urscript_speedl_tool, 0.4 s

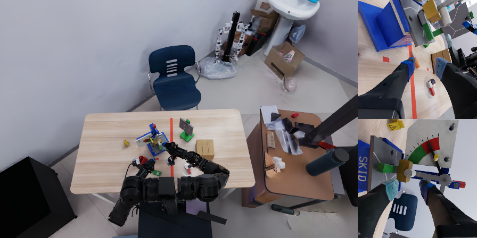R -99 1195 497, -85 22 48, -19 -98 10, 31. L -165 1240 424, 46 26 85, 62 -78 -9, 28. Camera 1368, 0 87 50, 100 0 0

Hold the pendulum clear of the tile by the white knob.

speedl(in_tool([0.000, 0.000, 0.000, 0.00, 0.00, 0.00]), a=5) # right
rq_move(169) # right
speedl(in_tool([-0.013, -0.023, 0.052, -0.36, 0.15, -0.83]), a=5) # left
rq_move(178) # left
